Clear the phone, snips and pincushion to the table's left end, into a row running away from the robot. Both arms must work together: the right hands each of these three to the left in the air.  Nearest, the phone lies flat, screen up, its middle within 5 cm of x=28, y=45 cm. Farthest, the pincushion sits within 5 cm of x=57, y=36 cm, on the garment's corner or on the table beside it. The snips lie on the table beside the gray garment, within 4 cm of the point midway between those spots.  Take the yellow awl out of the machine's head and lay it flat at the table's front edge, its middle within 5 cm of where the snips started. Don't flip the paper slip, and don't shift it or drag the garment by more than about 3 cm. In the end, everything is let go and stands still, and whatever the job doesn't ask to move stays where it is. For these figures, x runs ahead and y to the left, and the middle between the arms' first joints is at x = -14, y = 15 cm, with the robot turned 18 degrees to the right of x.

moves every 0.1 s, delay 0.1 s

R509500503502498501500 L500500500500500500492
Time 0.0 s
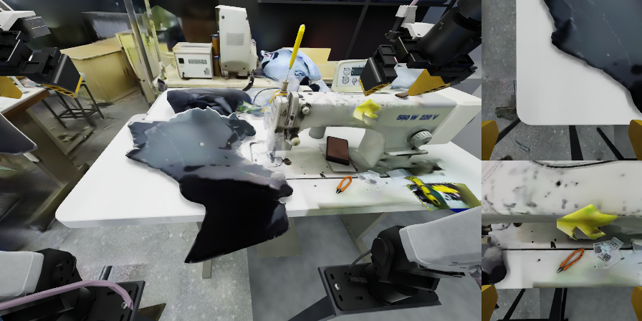C542 R579535346497590543600500505094 L411534334496589546600502505093

R518500505505496501500 L500500500500500500492
R536500511510491502487 L500500500500500500487
R546499515515486503487 L500500500500500500491
R551499518518481504485 L500500500500500500488
R549500520519477504491 L500500500500500500491
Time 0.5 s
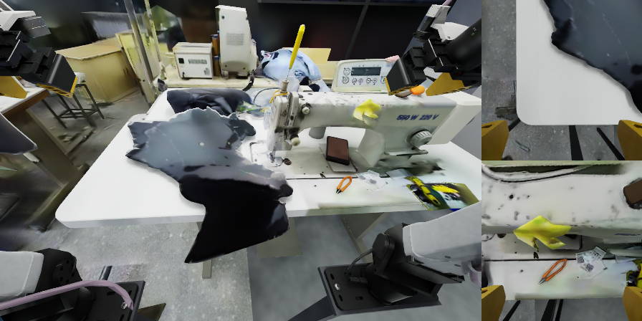C542 R598536349495585553600502506077 L411534334496589546600502505074

R547498522521475504486 L500500500500500500487
R548493524523474504490 L500500500500500500491
R550485527527475502487 L500500500500500500488
R550481526528476501491 L500500500500500500491
R538486525526479500491 L500500500500500500487
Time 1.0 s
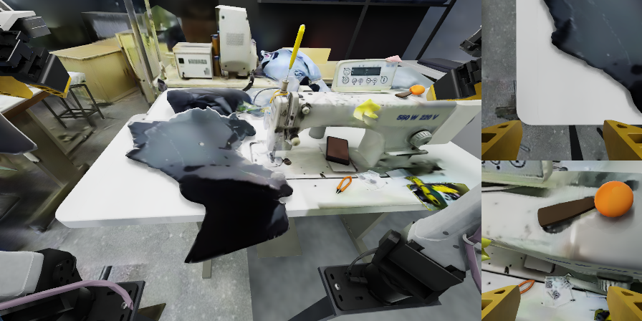C542 R622541356474572565595510528056 L411534334496589546600502505054

R529490527524483498494 L500500500500500500491
R511491522518488498500
R502490518513492497500
R499488511509496497500
R498489507507497499500
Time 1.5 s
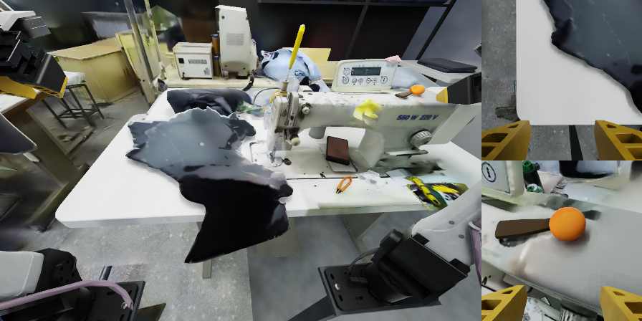C542 R630542363465561572591504541051 L411534334496589546600502505045

R498490505505498500500
R498491505505498499500
R498491504505498499500
R498492504504498499500
R498493503504498500500
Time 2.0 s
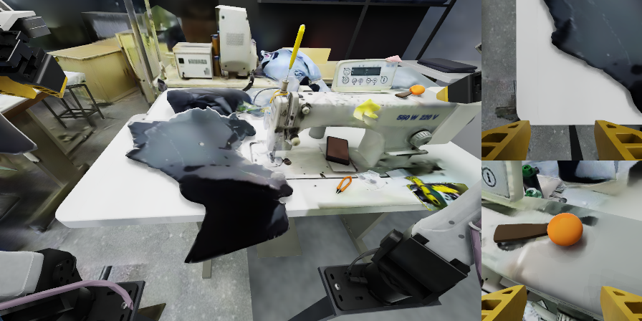C542 R630541363465559573591503542051 L411534334496589546600502505045

R499494503503499499500
R499495502
R500496501
R499497501
R500497501
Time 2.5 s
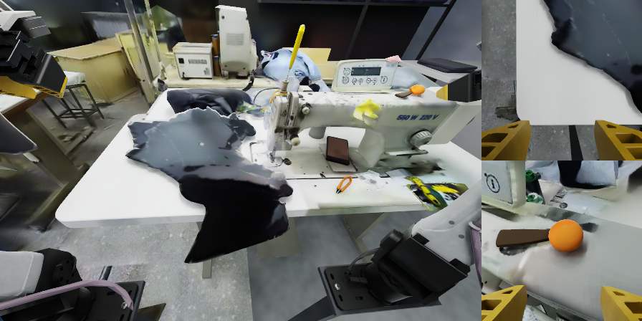C542 R630540364464557574590502543051 L411534334496589546600502505045

R500498500
R500498500
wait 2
R498501506500497500500
R496502513500495500500
R493508522499492501494
R491518526498490503494
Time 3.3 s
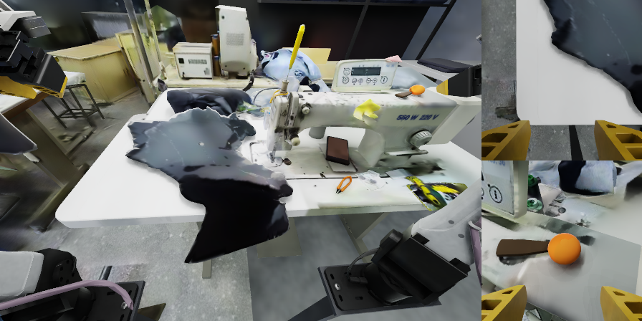C542 R628538368463557574588497547048 L411534334496589546600502505045

R492521523497492503500
R492519519498496502500
R494513511498498502500
R496512507497500503500
R498513502496501504500
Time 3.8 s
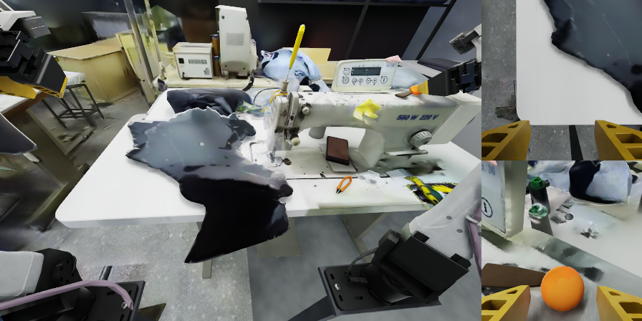C542 R625541375457556571584496554045 L411534334496589546600502505045

R500513500496502504500
R501514499496502504500
R500514499495502505500
R499514498495501505500
R500513498495501504500
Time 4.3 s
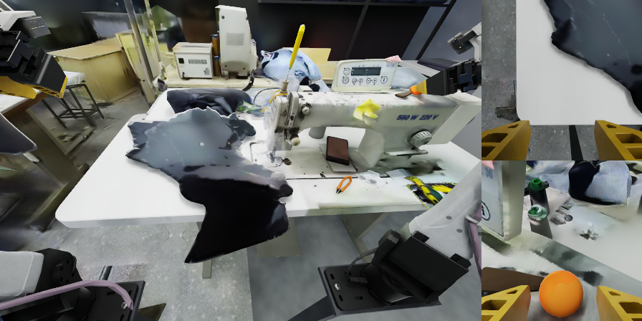C542 R625541376457556571584496553045 L411534334496589546600502505045

R500513498496501504500
R500512499496501503500
R500509499497501503500
R501505500
R500503500
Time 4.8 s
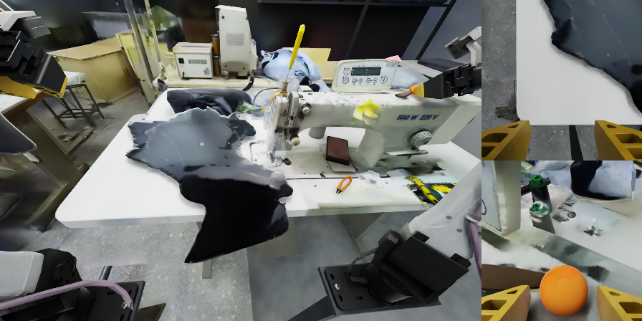C542 R625544376456557570585501553045 L411534334496589546600502505045

R501502500
R501501500
R501500500
hold
hold
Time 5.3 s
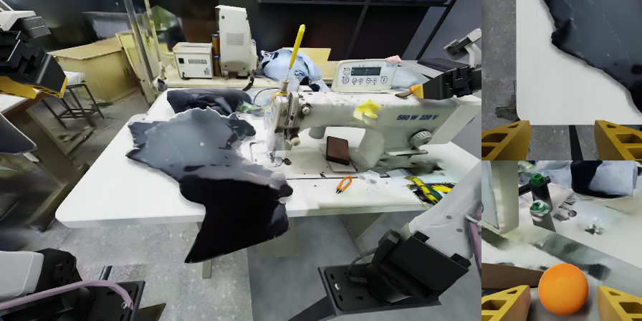C542 R625544376456557569585502553045 L411534334496589546600502505045

hold
R500499500500500499495
R500499500500500499495
R500499500500500499494
R500498500500500499494
R500498500501500500494
R499498500501500500494
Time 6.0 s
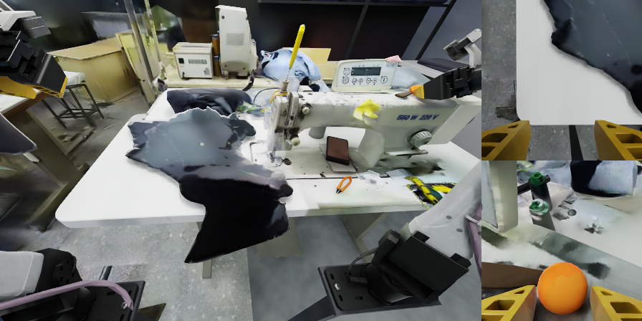C542 R625545376456558569585502552033 L411534334496589546600502505045

R499499500501500500494
R499499500501500500494
R499499500500500500494
R499497500501499500494
R500497500501500499494
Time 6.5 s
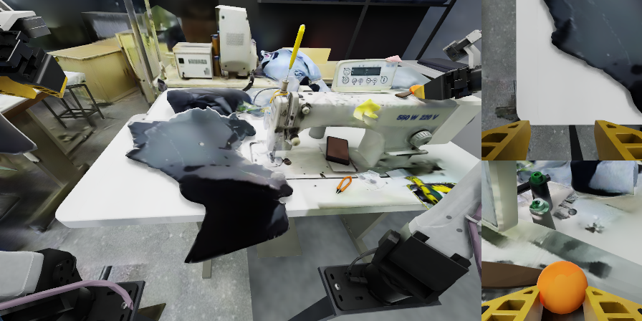C542 R625545376456558569585502552022 L411534334496589546600502505045

R500497501501500499494
R500497500501500500494
R500497500501500500494
R499497500501500500495
R500497500501500500495
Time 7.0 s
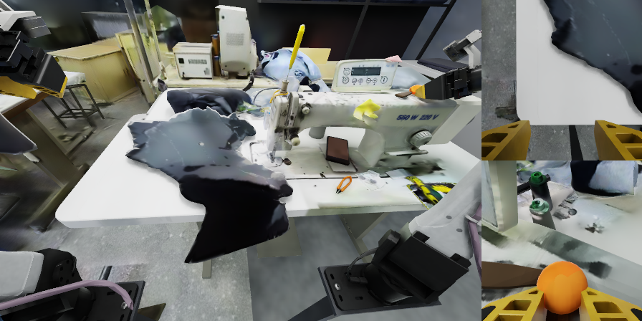C542 R625545376456558569585502552019 L411534334496589546600502505045

R500497500501500500507
R500498500
R500498500
R501486498503499500500 L505502501501504499500
R502475495505499500500 L511504501502509498500
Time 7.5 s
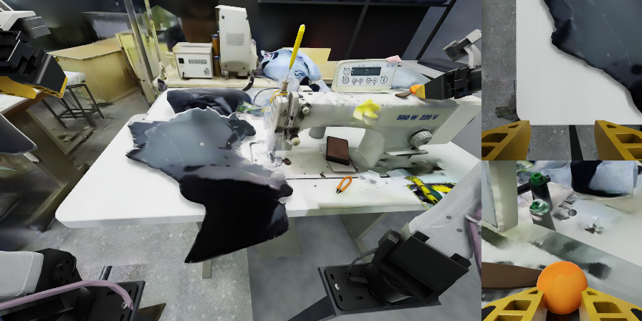C542 R625545376456557569585502553020 L411534334496589546600502505045

R500465484505498499500 L523508503504519495500
R499465473504498498500 L533509504506527493500
R480478466504495498500 L542508503509533491500
R460488464504491497500 L547507503510536491500
R438495461503487498500 L549506503511538490500
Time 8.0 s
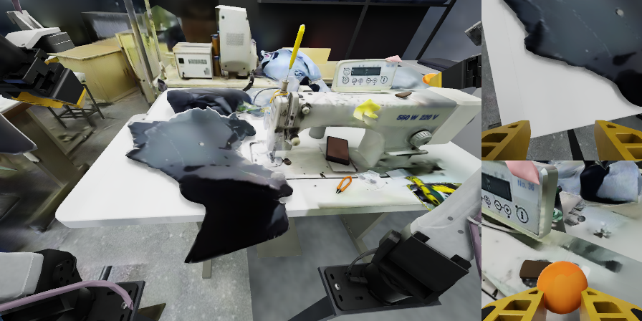C542 R618535366451555568583505555020 L420541336516587547597494477045

R431498461503486498500 L549505503511539490500
R427503464504485499500 L548506502511539489500
R427505465505485500500 L548506503511539489500
R427507467506486500500 L548509504510539489500
R427509469506487500500 L548510504510539488500
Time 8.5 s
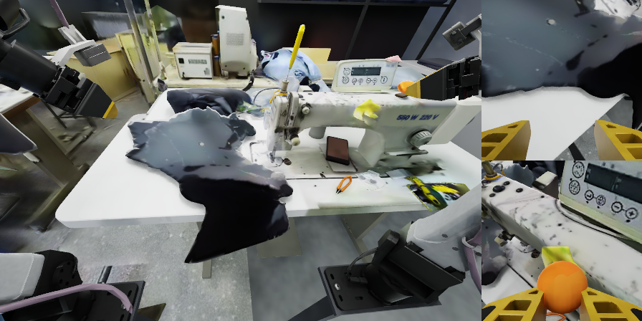C542 R588536349440552560572504569020 L437545337546579540575489435045

R428513472506488501500 L547510503510538488500
R428517474504491503500 L546509503510538488500
R428523477502493505500 L545508503511538487500
R428526478498495506500 L545508503511537487500
R428529480493496508500 L544506503511537487500
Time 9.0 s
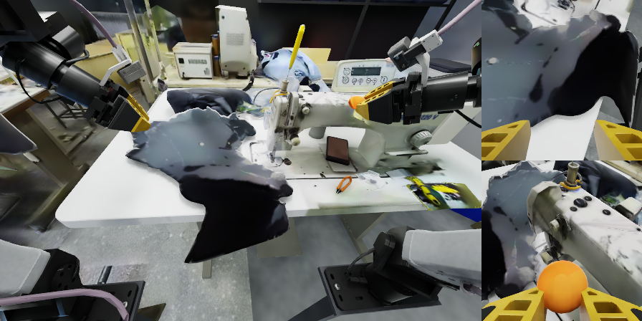C542 R553542339429542556554482582020 L456554338571569514531486406045

R431533484488498508500 L544503504512537486500
R434537490484499507500 L543500506514536486500
R436538495483500504500 L543500507515535485500
R437536502484500502500 L542499505515531486500
R438536508485500499500 L540500505514526487500
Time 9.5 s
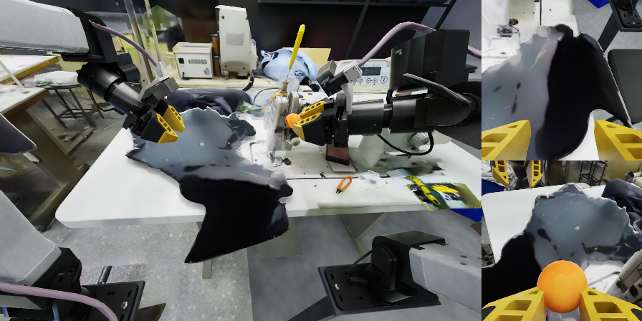C542 R523548332416537540538486592020 L470559338579560486489491401045

R438536512486499498500 L533497502511516490500
R438535513489497497500 L526495500507508492500
R446529512491497497500 L516493501504503494500
R452519512494497498500 L510493500501501495500
R465504513498498500500 L506493500500500496500
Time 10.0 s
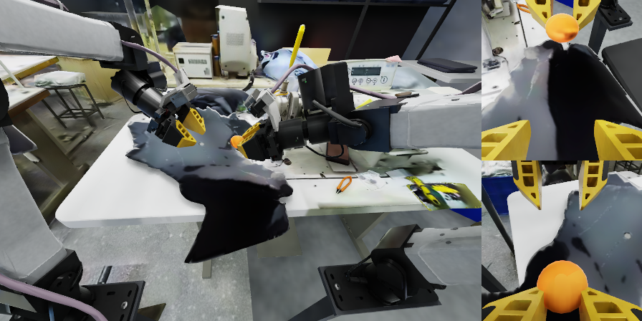C542 R496562333413544522525501597020 L478560338579557479475500403045

R474497512 L506493500500500496500
R487496510 L506493500500500496500
R492495509502502500500 L506494500500500496500
R496495510502503499500 L505494500500500497500
R496495510502503499500 L503496501
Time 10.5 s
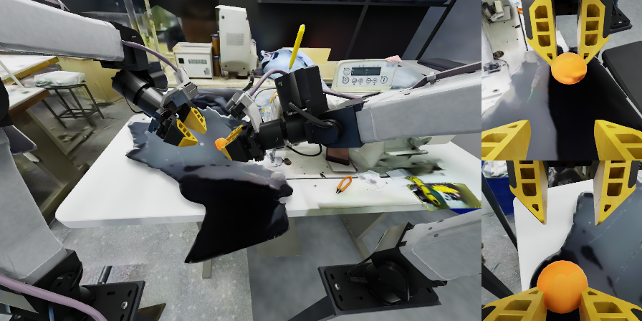C542 R491563333412543519522502597020 L479560338581555479475501403045

R496495510503503500500 L501497501
R497497509502503499500 L500498501
R498498507 L500498501
R499498505
R500499502
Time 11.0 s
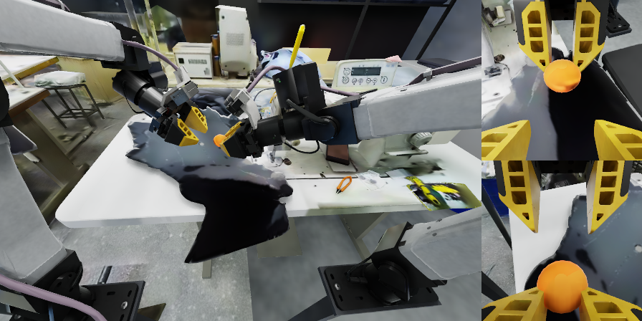C542 R490561336412543522525500597020 L479559338581554479475501403045

hold
hold
hold
hold
hold
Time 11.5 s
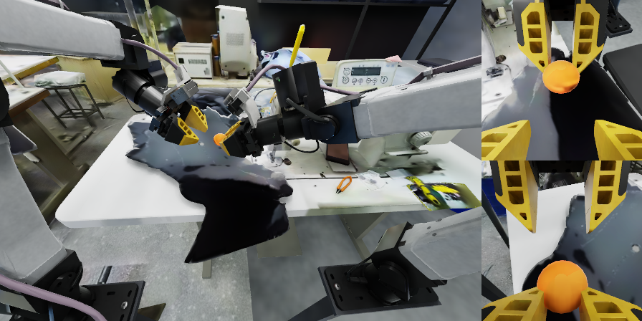C542 R490562336413544523525500597020 L479559338581555480475501403045

L504502499
L509503498
L516504495
L519505491
L518506487496500500500
L516504486495499500500
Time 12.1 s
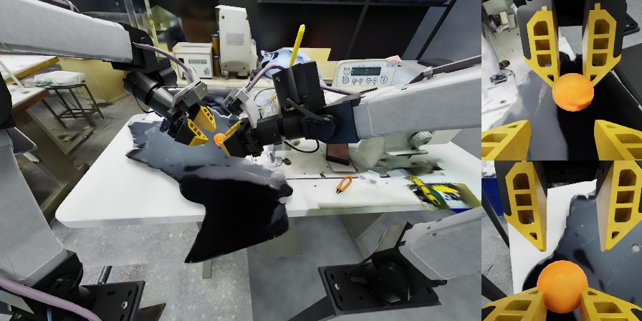C542 R490562336413544523525500597020 L487561339581555480473504404045

L511501488496499500500
L507498489497499500500
L502498490
L500498491
L499497492
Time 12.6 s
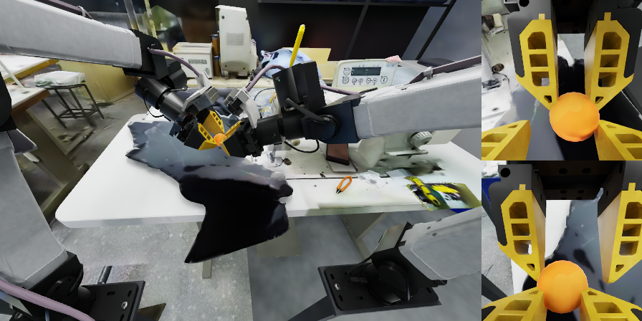C542 R490562336413544523525500597020 L490562338581555479474501403045

L499497492
L499497492
L499497492
L499497494
L499499496
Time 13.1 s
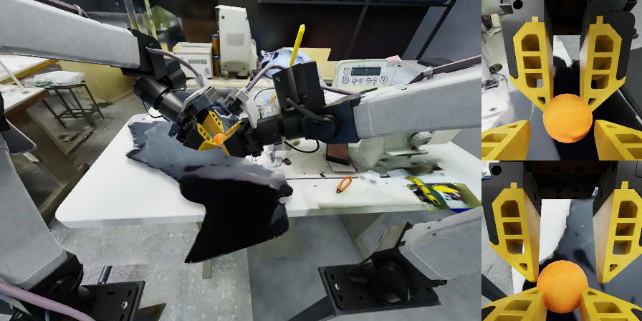C542 R490562336413544523525500597020 L489561336581554479474502403045

L499501498
hold
hold
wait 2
L500500500500500500495
L500499500500500500495
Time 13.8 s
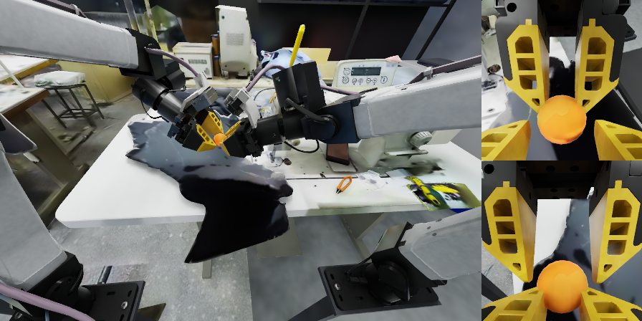C542 R490562336413544522525500597019 L489561336581554479474501403043

L500499500500500500494
L500500500500500500494
L500500500500500500494
L500500500500500500494
L500500500500500500494
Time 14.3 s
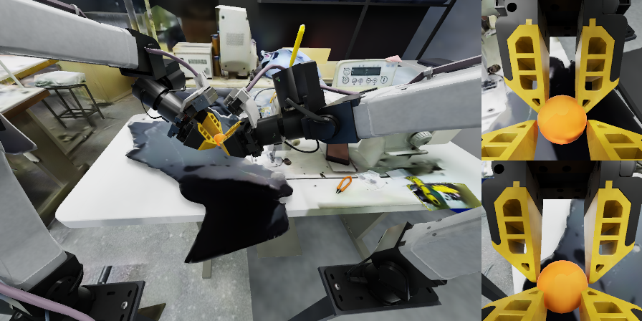C542 R490562336413544522525500597019 L489561336581554479474501403032

L500500500500500500494
L500500500500500500494
L500500500500500500494
L500500500500500500494
L500500500500500500494
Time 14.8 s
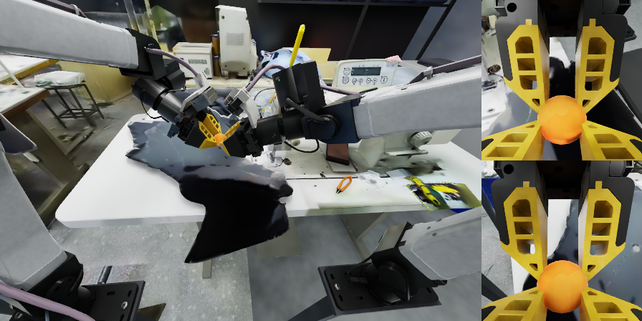C542 R490562336413544522525500597019 L489561336581554479474501403020

L500500500500500500494
L500500500500500500494
L500500500500500500495
R500501500500500500525 L500500500500500500495
R500501500500500500525 L500500500500500500507
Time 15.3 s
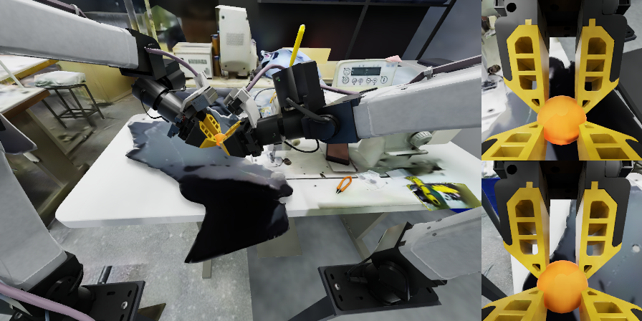C542 R490562336413544522525500597030 L489561336581554479474501403019

R502501500500500500514
R504501499
R527504493499505500500 L485499507500498500500
R551507488499511500500 L470499513500496500500
R562513486497521500500 L454503527502489499500
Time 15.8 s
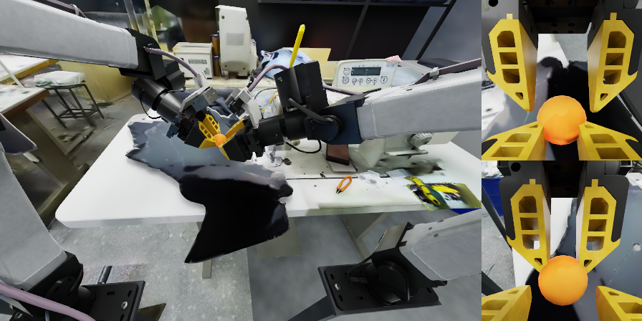C542 R496561333413543525528500596044 L486561335581554478476497403019

R558518489496529500500 L445507541505482498500
R552525494493535499500 L441512544504479498500
R553530499491540498500 L441516541501478498500
R552530502491541498500 L441518540499477498500
R553529504492543498500 L441520540498477497500
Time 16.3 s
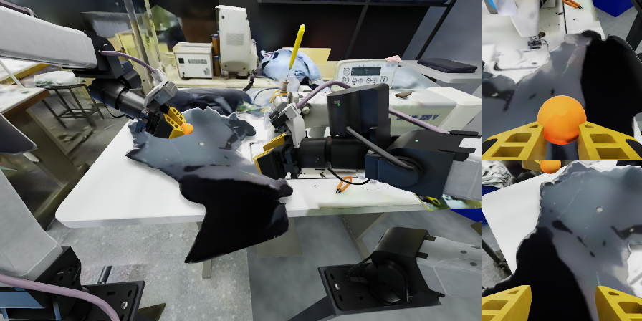C542 R516566326429545554562505578044 L459563355584553512508509401019

R554529507492544497500 L441523539495476496500
R554528508493545497500 L441527539493475496500
R555524510495546497500 L441528538491475495500
R556525510495546497500 L440528538491474494500
R556522511496547497505 L439528538491474493500
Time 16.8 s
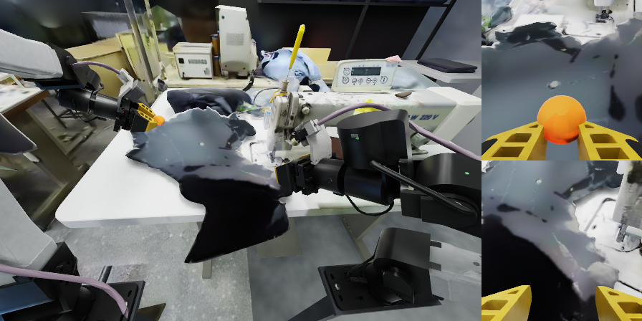C542 R530573326458554573588506546044 L436568371577550538537513408019

R555519511497547498505 L439527538491473493500
R554517511498546498500 L439528538490473492500
R552511512500545500500 L438528538490473492500
R549505513502544501500 L435529540490472492500
R548503513503543502500 L432527542492471493500
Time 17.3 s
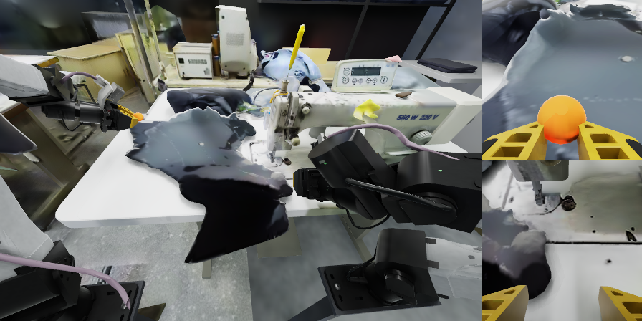C542 R548583327501564577600500498048 L411575387564546562566510425019

R550504513504543501500 L431525543492471494500
R550505512504542501500 L431527543492470493500
R549507512503541501500 L433532542493471494500
R548508512503540500500 L436539539493472494500
R544511511503534499500 L454546528492479495500
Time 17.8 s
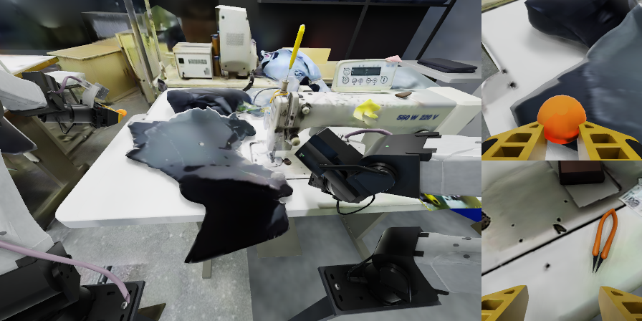C542 R565588332539568562586498449048 L387581403543543580586507450019

R540513511503529498500 L471551519493485496500
R529511509504518498500 L483543512494491497500
R521509507504510497500 L488534509496493498500
R515504503504505497500 L489523507497495499500
R514505496500504495500 L490517505497496500500
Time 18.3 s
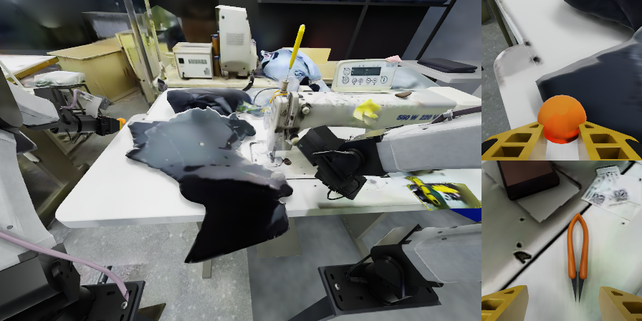C542 R573593337550568554572503431048 L382592407536544582591502459019

R514506492498503494500 L491517504497496500500
R513506493498503494500 L491516504497496501500
R513505493499503494500 L491517504497496500500
R513505493499503494500 L491517504497496500500
R511503494499502495500 L492514504498497500500
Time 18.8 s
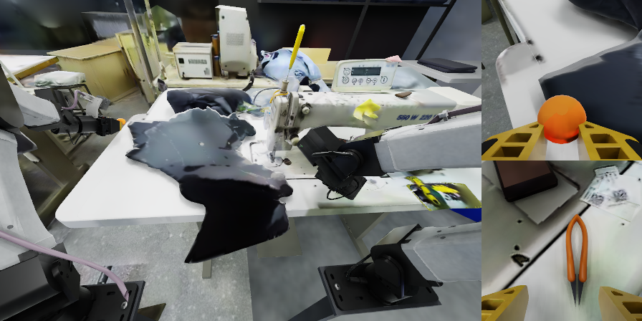C542 R575594335553567552571499430048 L381595408535546582592500460019

R508501497500501496500 L495507503
R504500499 L497500503
R502499500 L498496502
L499498501
hold
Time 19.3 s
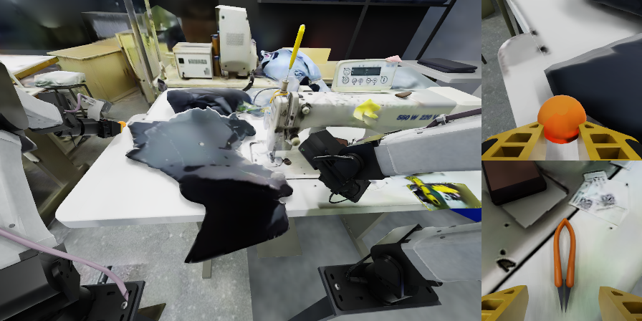C542 R576594335555565552570497429048 L380596408534546582592501462019

hold
hold
R502506502 L500504499
R504511504 L500507500
R507519505 L501514499
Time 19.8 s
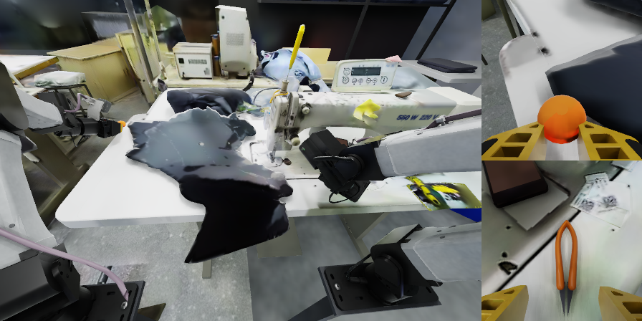C542 R577596337555564554570500428048 L379596409533545583592502462019

R509525505497499500500 L501521498
R509526504495499499500 L502522497
R507525503494498499500 L502522496
R504519502495497500500 L503518495
R501515501496497501500 L503516495
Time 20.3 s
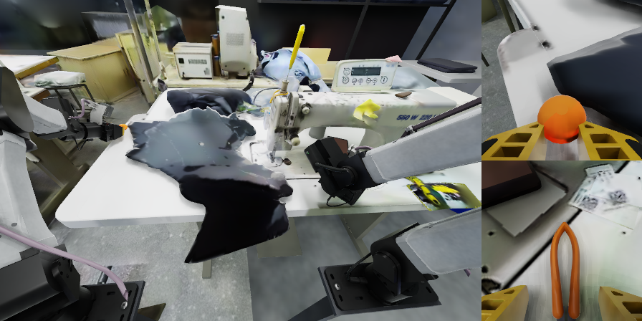C542 R581604340556564553569499427048 L379601410533545583592503462019

R499510500496497501500 L503513494497500499500
R498508500496498501500 L503513494497500499500
R497506499497498501495 L503511494497500499525
R497504500498498502495 L503511494497500499525
R497503500499499502492 L503511494497500499513
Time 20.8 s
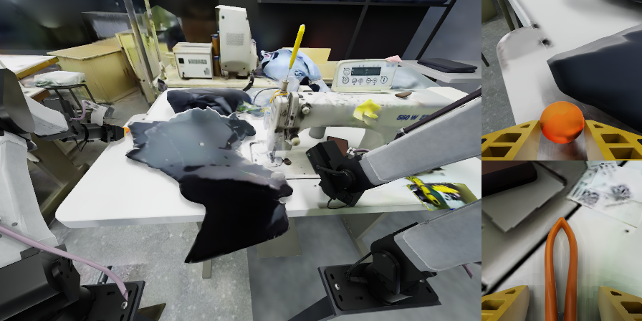C542 R581605339556565552570497428043 L379601410533545583592503462043

R497503500499499502492 L504511494497501498500
R497502500500499502492 L504511494497501498500
R497501500500499501492 L504510495
R498501500499500501492 L503509495
R499501499499500501492 L502505497
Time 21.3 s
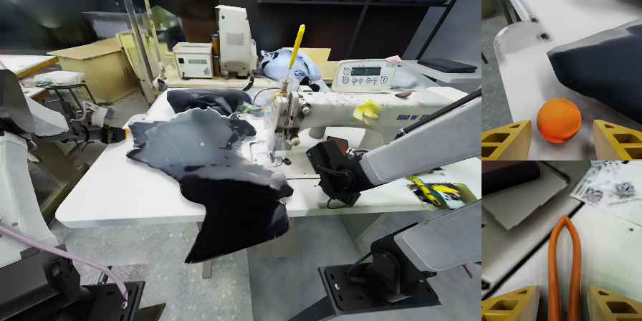C542 R581605340555565552570498429028 L379603409533546582592501462043

R499501500500500501492 L502502498
R499501499499500500492 L502501499
R499501499499500500492
R500501500500500500492
R500500500500500500492
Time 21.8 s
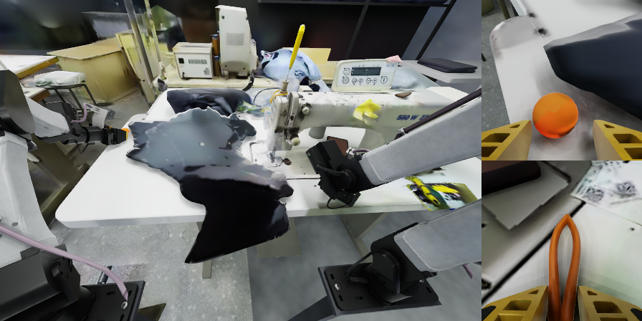C542 R581606340555565552570498429019 L380604408533547582592501462043

R500501499499500500495
R500501500500500500495
R500500500500500500506
hold
hold
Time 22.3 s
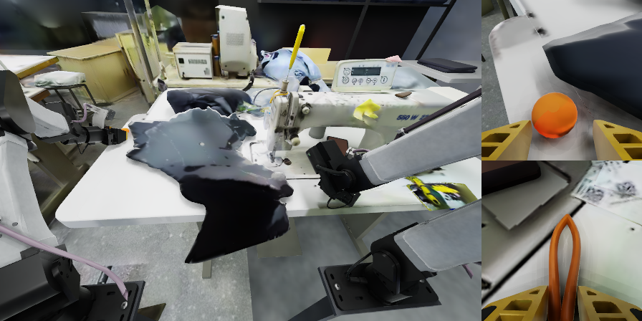C542 R581606340555565552570498429019 L380604408534547582592501461043

hold
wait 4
R496489504503501500500 L494487491502501501500
R493478507506501500500 L489473481503502501500
R488464502508501500500 L487453471503502501500
R483451499510500501500 L484432467504501503500
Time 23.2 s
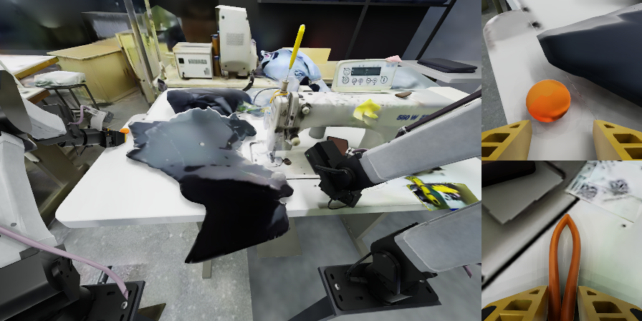C542 R580603335556568548571490430019 L379603400538549578591493460043

R472449499512490503500 L505426468507508506500
R463455498512481504500 L529426471510515508500
R459468495508473503500 L551441470510522508500
R458478493504470502500 L564456470508526507500
R458483492502467500500 L569461469509529507500
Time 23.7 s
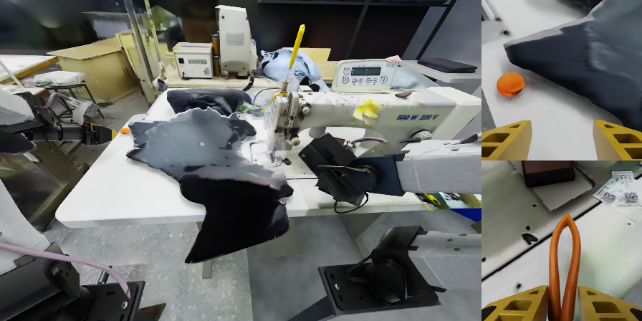C542 R566591332537566565587499451019 L391589386552550570583490445043

R459486490501466498500 L568459468511530508500
R459486492501465497500 L565454468514530509500
R459486493501465496500 L564453468516531509500
R458486494501464496500 L565455467517531508500
R456485496501463497500 L564459466517531507500
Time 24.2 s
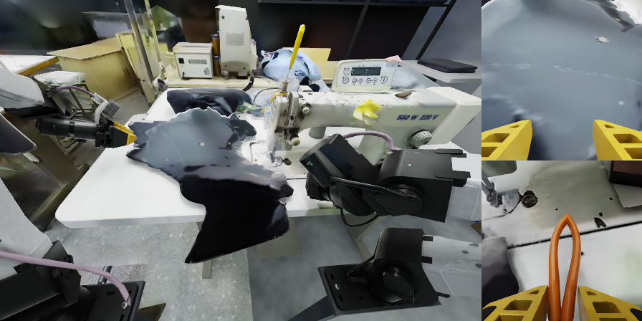C542 R549586328505566575600499494019 L421581369575549543556487418043

R455484498502462497500 L564461465516530506500
R453483498502460498500 L564463464516530505500
R451481499502459498500 L564465463515529505500
R450479500503458499500 L564466463514529504500
R448473504504459501500 L563467462512528503500
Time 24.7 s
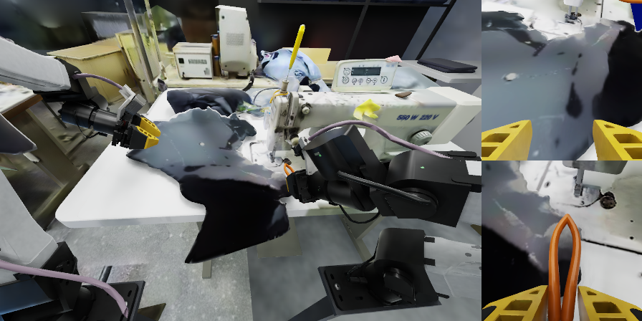C542 R534584327472568568592499539019 L450571353587548512518492402043

R446470506504458502500 L561469462511527503500
R444469508504458502500 L553474469511522502500
R443468508505457503500 L546479476511518502500
R442466510505457505500 L531485487510510502500
R442466511505457506500 L521490494508504502500
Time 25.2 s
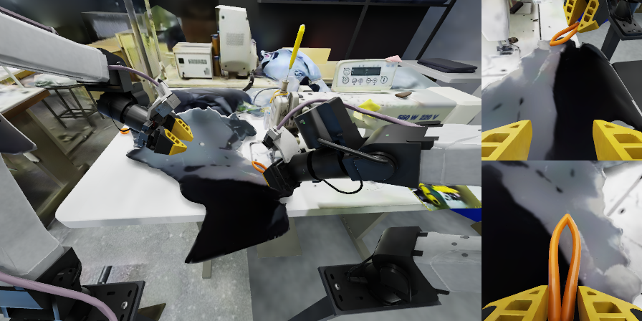C542 R514580331445573541561501579019 L474567340587548487486498401043

R442462513506457507500 L509491497506500502500
R443462513507457508500 L503490496503499502500
R450465510507462508500 L501488497504499502500
R457468508507466508500 L501488498505500502500
R468471506507474508500 L500488498505500502500
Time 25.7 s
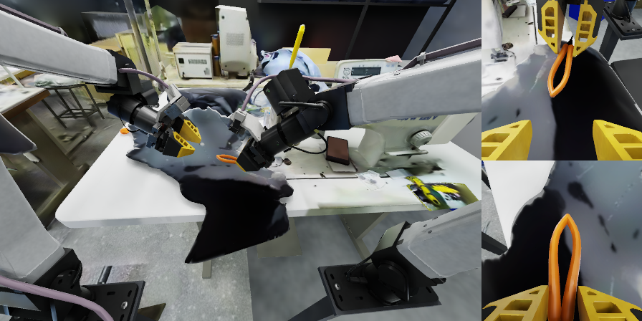C542 R496575335431571511521505598019 L475567339587548487487497401043

R476473506507481508500 L500488499505500502500
R486477504506488507500 L500490499505500501500
R491480504506492506500 L500494500503500501500
R493482505505495505500 L500498501
R494482506505497505500
